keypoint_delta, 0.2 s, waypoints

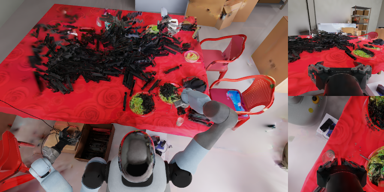R 320 1134 555, 0 100 0, -37 0 93, 12. L -456 1033 387, 37 27 89, 92 0 -38, 104. Camera 1246, 2 84 55, 100 -3 0

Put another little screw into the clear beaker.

R444575601516500502488500494
